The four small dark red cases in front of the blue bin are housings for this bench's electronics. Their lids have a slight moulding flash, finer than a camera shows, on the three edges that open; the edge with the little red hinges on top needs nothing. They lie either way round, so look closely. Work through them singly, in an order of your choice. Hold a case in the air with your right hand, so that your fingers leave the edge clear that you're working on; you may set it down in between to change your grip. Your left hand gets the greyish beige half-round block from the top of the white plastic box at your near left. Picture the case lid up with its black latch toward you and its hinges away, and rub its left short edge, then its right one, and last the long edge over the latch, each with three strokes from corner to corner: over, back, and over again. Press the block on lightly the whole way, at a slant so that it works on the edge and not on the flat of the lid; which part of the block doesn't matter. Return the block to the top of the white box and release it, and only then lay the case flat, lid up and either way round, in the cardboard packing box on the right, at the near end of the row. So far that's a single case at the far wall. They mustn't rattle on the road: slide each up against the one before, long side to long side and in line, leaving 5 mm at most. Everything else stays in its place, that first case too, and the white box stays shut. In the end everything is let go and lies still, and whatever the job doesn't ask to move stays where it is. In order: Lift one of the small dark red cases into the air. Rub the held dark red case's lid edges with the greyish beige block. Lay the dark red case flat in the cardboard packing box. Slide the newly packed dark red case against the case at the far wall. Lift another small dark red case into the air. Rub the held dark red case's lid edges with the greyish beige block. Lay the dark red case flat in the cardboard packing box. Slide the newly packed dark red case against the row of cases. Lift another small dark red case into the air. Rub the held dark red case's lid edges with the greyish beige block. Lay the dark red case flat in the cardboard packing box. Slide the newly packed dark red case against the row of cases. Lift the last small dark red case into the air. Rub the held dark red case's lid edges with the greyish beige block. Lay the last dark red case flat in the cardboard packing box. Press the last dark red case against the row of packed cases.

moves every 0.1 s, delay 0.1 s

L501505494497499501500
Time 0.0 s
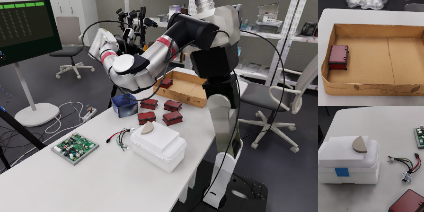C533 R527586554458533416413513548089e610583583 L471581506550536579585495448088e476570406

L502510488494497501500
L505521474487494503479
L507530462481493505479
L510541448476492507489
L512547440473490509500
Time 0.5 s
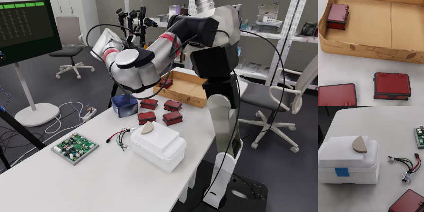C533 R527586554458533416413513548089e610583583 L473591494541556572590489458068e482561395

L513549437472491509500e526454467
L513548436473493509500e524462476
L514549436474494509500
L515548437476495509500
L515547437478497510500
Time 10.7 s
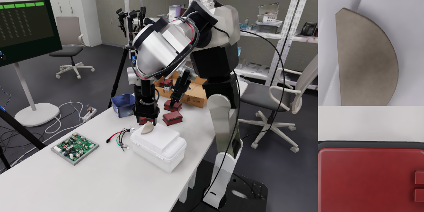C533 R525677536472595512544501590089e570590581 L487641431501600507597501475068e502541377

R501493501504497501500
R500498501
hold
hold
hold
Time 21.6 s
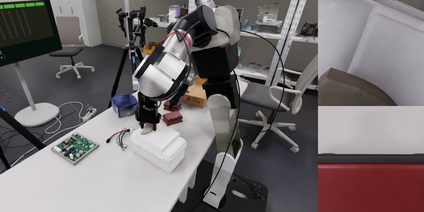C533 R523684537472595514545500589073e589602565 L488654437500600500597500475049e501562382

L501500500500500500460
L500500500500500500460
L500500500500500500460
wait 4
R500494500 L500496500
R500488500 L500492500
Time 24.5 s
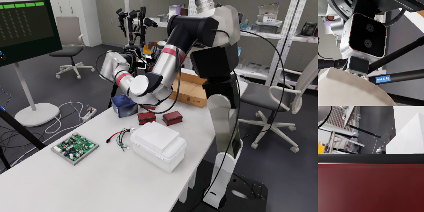C533 R498611514491517402458589519073e567596571 L467593514531521593490598482045e492588408

R494488495489504509490 L518493508512500506490
R498494497495502503490 L515501501505500502490e514506497
R499497499 L510503499
R500498499 L507503498
L502502499
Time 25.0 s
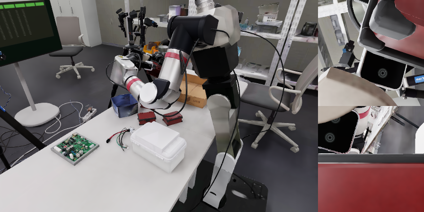C533 R496607512485502401449586509073e569600566 L474591517529508595481598497045e500594410

hold
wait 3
L501501500
L501501500501499500490
L501502499
L502502499502499500490
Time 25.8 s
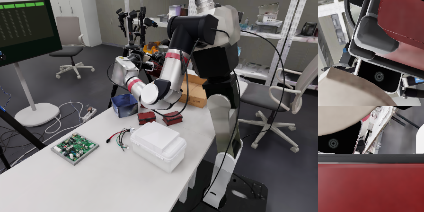C533 R496607512485501401449586509073e569600566 L474592517529508595481598498045e501594410

L502501500
L502501499
L502501499
L502501499
L502500499
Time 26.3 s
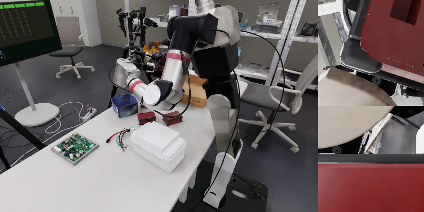C533 R496607512485501401449586509073e569600566 L475592517528506596481598499045e503595410

L502500499
L502501500
L502501500
L503501499
L503501499
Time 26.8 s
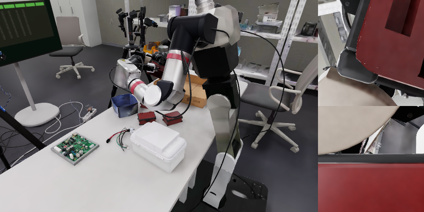C533 R496607512485501401449586509073e569600566 L476593517528506596481598499045e504595410

L503501499
L500500500
hold
hold
hold
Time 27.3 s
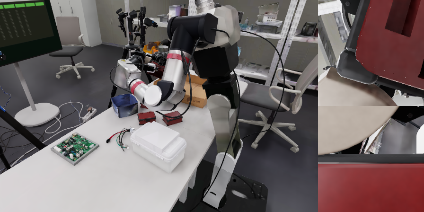C533 R497607512485501401449586509073e569600566 L476593517528506596481598499045e504596410

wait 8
R499500500
hold
hold
hold
hold
L500502500
L499503501
L497507501
L495510502500499500490
R501499500 L495511502
L495511501500499500490
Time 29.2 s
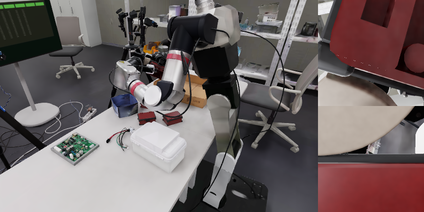C533 R496607512485502401449586509073e569600566 L475595517527506596481598500045e504596411

L495511501
L495511501
L495511501500499500490
L494511501
L494511501
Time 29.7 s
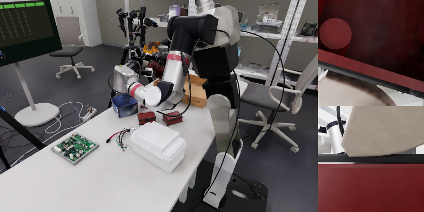C533 R496607512485501401449586509073e569600566 L472600517526505596481598500045e504597413

L494511501500499500490
L495511501
L495511501
L494511501500499500490
R501501499 L494511500
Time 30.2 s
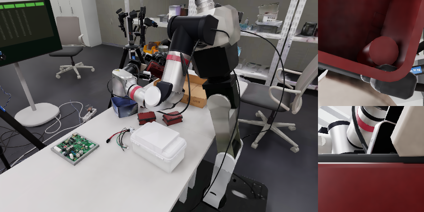C533 R496607512485501401449586509073e569600566 L469605518526505597481598500045e504598415

L496508500
L497506501
L499503501
R500500500
hold
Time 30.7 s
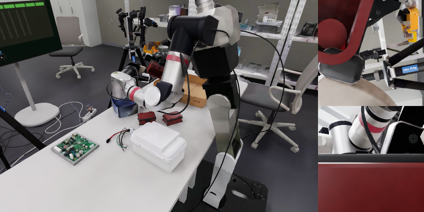C533 R497607512485501401449586509073e569600566 L468607518525505597481598500045e503599417

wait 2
L500500500
L501498500
L503494500
L505491500
L506490500500501500490
L506490500
L506490499
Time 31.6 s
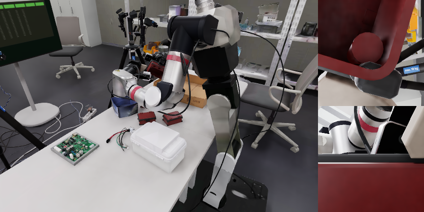C533 R497607512485501401449586508073e569600566 L470604518525505597481598499045e504598415

R499500500 L505490499
R499500500 L506490499
L506490498
L506490498
L506489499
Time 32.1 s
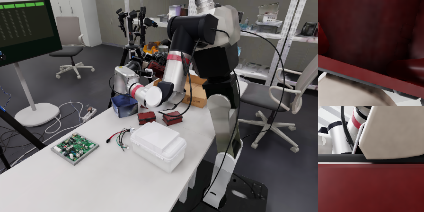C533 R497607512486501401449586508073e569600566 L472600517525505597481598499045e505597413

R500501501 L506489499
L506490498
R499501501 L506490498
L506490498
R500501500 L506490498
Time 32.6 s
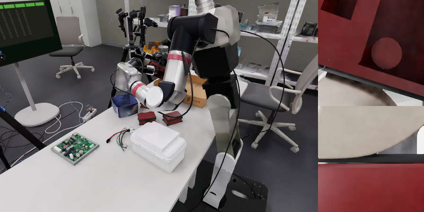C533 R497607512486501401449586508073e569600566 L475596517525505597481598499045e506597410

L507490498
L506492499
L504494499
L503496500
L502498500
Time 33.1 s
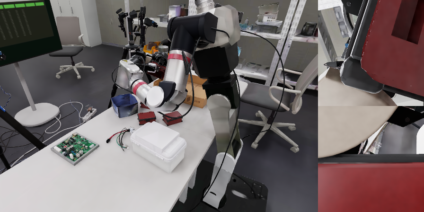C533 R497607512485501401449586509073e569600566 L477593516525505597481598499045e506596409

L501498500
L501498500
L501498500
L501498500
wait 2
L500501500
L499503500
L497506500
L495509501501499500490
L493511501
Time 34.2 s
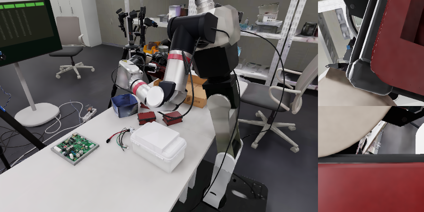C533 R497607512485502401449586509073e569600565 L477593516526504597481598501045e506596409

L493511501
L493511500
L494511500
L494511501
L494511501
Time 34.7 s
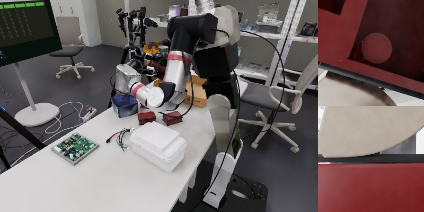C533 R497607512485501401449586509073e569600565 L474598516525504597481598501045e506597411

L494511501
L494511501
L494511501
L494511501500499499490
L494511501
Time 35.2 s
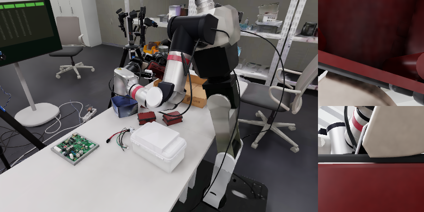C533 R497607512485501401449586509073e569600566 L471602517525503597481598501045e505598414

L494511500
L494512500
L494512501
L495509501
L497507500
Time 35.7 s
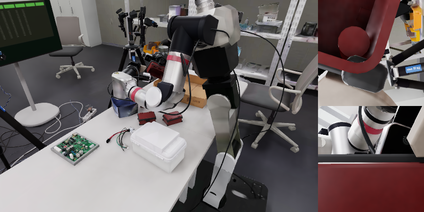C533 R497607512485501401449586509073e569600566 L469606517525503597482598502045e504599416

R500500500 L498505500
L499504499
L499503499
L499503499
R500500500 L500503499
L500503500
L499503500
L499503499
L496501498
L492499497
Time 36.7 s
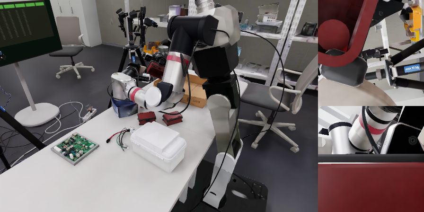C533 R497607512485501401449586509073e569600566 L468607517525503597482598502045e504599417

R499501500500499493490 L483495494
R500503499501498485490 L475490492
R500506499502498472490 L475489493500499501490
R499508499503498463490 L478489494
R499509498505499456490 L493487497499500506490
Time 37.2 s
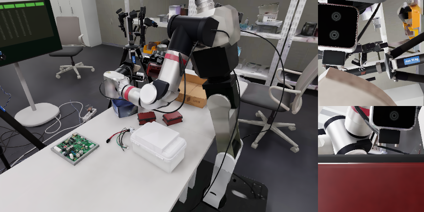C533 R496608511489506401478597509073e566598568 L460604514525504597482598501045e499597417

R499509498507500450490 L506485500499501511490
R499510498509503449490 L521478502500503517490
R498510498510505449490 L529473503500503522490
R499510498510507450490 L535469504501504525490
R498510499511510451490 L537468504502505526490
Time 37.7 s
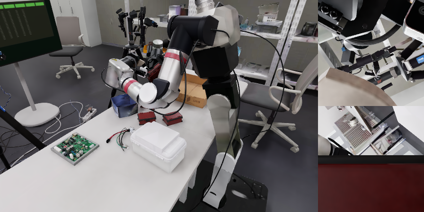C533 R495611509499526403566573519073e559591574 L468594515527513595454589501045e499594412

R498511499513513451490 L529473503502504521490
R498510498514515452490 L522479503503503515490
R499509499514516456490 L513491501502502509490
R499509500514518458490 L508500499501501505490
R499508500512516467490 L507510496
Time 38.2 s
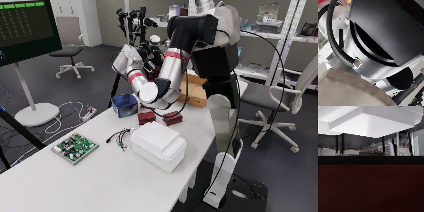C533 R494615508506544411600497505073e553584578 L481584517529518594431572507045e499592408

R500507500509512475490 L507516494
R500505501506508484490 L507519494
R500504502504504493490 L506520494
R500503502502502497490 L504514496
R501503501 L502508497
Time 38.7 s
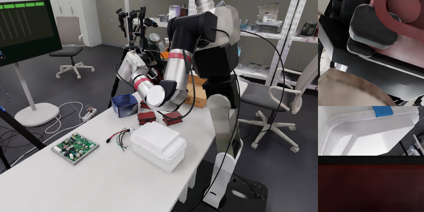C533 R494617508509554416589458482073e550580580 L485592514529519594430571508045e507594405

R501503502 L500503499
R501503502
R501502502
R501502501
hold
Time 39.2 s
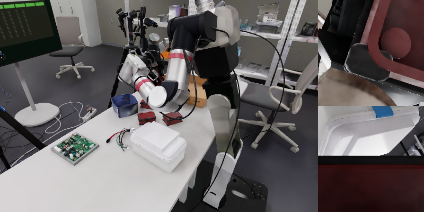C533 R494617508509554416589458482073e550580580 L486594513529519594430571508045e508594405

hold
L499501500
L500502500
L500502500
L500503500499500500490
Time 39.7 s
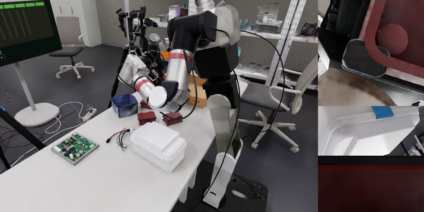C533 R494617508509554416589458482073e550580580 L485594513529518594430571508045e508594405

L501503499
L501503499
L501502499
L501502499
L501503499
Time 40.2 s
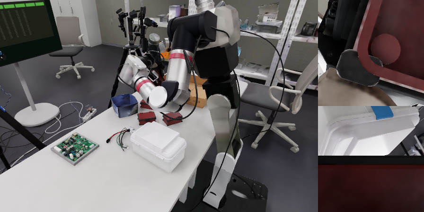C533 R494617508509554417589458482073e550580580 L486595513529519594430571507045e509594405

L501503499
L500500500
hold
hold
hold
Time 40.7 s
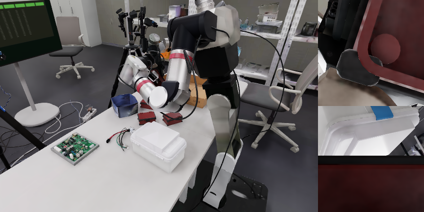C533 R494618508509555417589458482073e550580580 L486595513529519594430571507045e509594405

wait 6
R499500500
R499499500
hold
hold
hold
hold
hold
L499501500
L497502501
L493503501
R500500500 L490505502
L488506502
L488506502501499500490
L489506502
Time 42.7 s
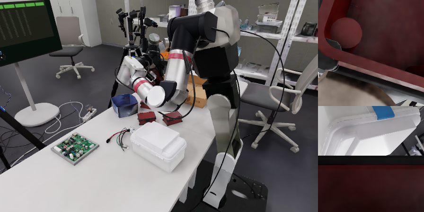C533 R493618508508555417589458481073e550580580 L482596514529518594430571508045e507595407

L489506502
R501501499 L488506502
L488506502
L489505502
L489505502
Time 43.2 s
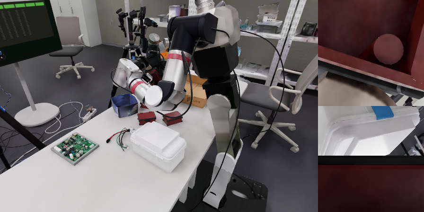C533 R494617508509554417589458482073e550580580 L477599515529518594430571508045e504595409

L489505502
L489505502
L489505502
L490505502501499500490
L492504502
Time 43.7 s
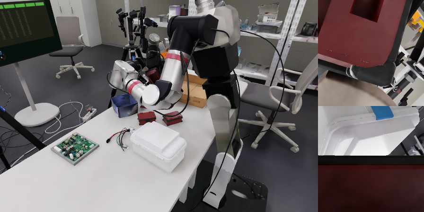C533 R494618508509554417589458482073e550580580 L472602516529518594430571508045e502596412

L494503501
R500499500 L496501501
L498500501
hold
hold
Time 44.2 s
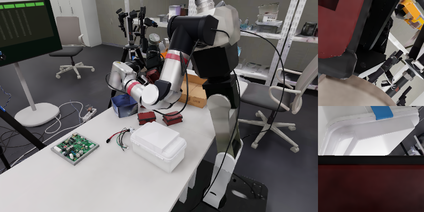C533 R494617508509554417589458482073e550580580 L470602516528517594430571508045e501596413

L500500500
L502499499
L506497498
R499500501 L509496498
L510496497
L510496497501500500490
L511496497
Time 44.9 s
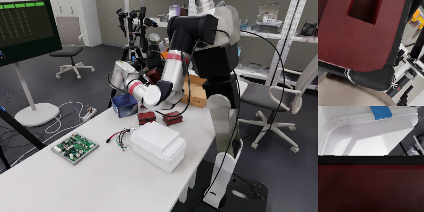C533 R494617508509554417589458482073e550580580 L473601515527517595430571508045e503596411

L511496497
L511496497501500499490
L511496497
L511495497
L511495497
